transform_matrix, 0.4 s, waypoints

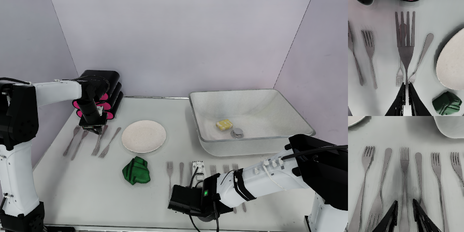R 164 -80 25, 64 2 -77, 5 -100 1, 26. L 398 336 75, 10 0 -99, 11 -99 1, 5. Camera -166 4 677, 75 1 -66, 3 -100 2
right matrix: 0.764 0.046 0.644 0.164 0.043 -0.999 0.020 -0.080 0.644 0.013 -0.765 0.025; gripper: 0.026
left matrix: 0.988 0.113 0.103 0.398 0.113 -0.994 0.001 0.336 0.102 0.011 -0.995 0.075; gripper: 0.005

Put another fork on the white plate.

right matrix: 0.769 0.044 0.638 0.168 0.042 -0.999 0.018 -0.078 0.638 0.013 -0.770 0.003
left matrix: 0.996 0.025 0.088 0.419 0.030 -0.997 -0.064 0.201 0.086 0.066 -0.994 0.083; gripper: 0.000
